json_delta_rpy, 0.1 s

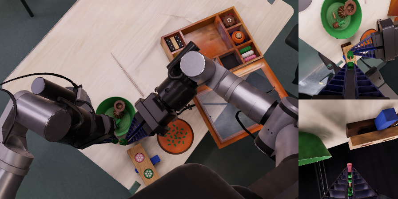R 304 -56 86, -15 85 -50, -97 -5 22, 10. L 322 -21 152, -21 -38 -90, -19 -89 42, 17. Camera 136 -16 1105, 23 -14 -96, -54 -84 0

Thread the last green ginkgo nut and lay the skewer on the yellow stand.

{"right": {"grip": 0.00}, "left": {"position": {"x": 0.1, "y": -0.6, "z": -1.8}, "rotation": {"roll": 0.3, "pitch": -0.5, "yaw": 0.1}, "grip": 0.00}}
